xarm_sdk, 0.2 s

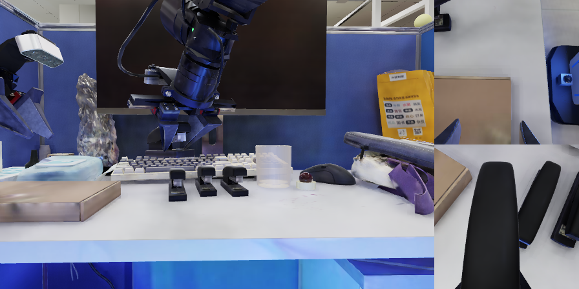R 418 65 99, 51 35 -79, 59 -81 2, 30. L 355 244 118, 1 -70 -71, -100 -4 2, 46. Camera -32 -5 117, 100 1 -4, 1 -100 0
right.set_servo_cartesian([417.9, 64.5, 99.4, 178.8, -38.2, 36.8])
right.set_gripper_position(295)
left.set_servo_cartesian([355.2, 243.7, 118.3, 178.4, -44.7, -86.7])
left.set_gripper_position(443)

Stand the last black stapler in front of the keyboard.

right.set_servo_cartesian([450.5, 101.2, 95.0, 179.7, -39.7, 20.7])
right.set_gripper_position(0)
left.set_servo_cartesian([355.2, 243.7, 118.1, 178.5, -44.6, -86.8])
left.set_gripper_position(444)
